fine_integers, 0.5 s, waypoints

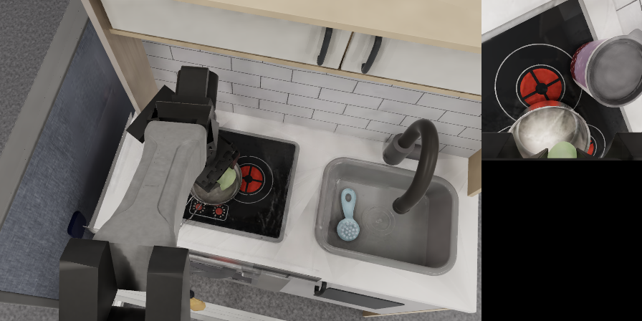R 391 11 108, 21 3 -98, 88 -45 17, 30. Camera 156 -70 816, 35 8 -93, 21 -98 0
39083,1139,10833,25838,16036,2971,3044

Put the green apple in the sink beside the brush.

37098,-155,15229,25292,15705,3989,2353
